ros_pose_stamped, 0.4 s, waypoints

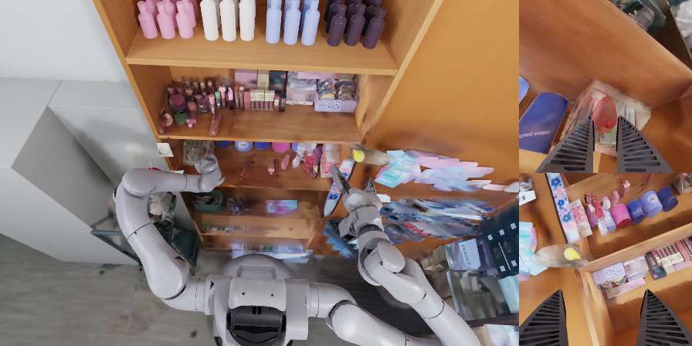R 368 -283 491, 93 -3 -36, 15 94 32, 119. L 675 295 78, 67 31 -68, -53 84 -14, 36. Camera -119 4 1270, 52 1 -85, 4 -100 2
right_pose: {position: {x: 0.3685, y: -0.2826, z: 0.4911}, orientation: {x: 0.154, y: 0.810, z: 0.088, w: 0.558}}
right_gripper: {position: 0.1189}
left_pose: {position: {x: 0.6753, y: 0.2949, z: 0.0782}, orientation: {x: -0.282, y: 0.871, z: 0.048, w: 0.399}}
left_gripper: {position: 0.0361}

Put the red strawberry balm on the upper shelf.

left_pose: {position: {x: 0.5621, y: 0.2409, z: 0.1872}, orientation: {x: -0.219, y: 0.896, z: 0.013, w: 0.387}}
left_gripper: {position: 0.0328}
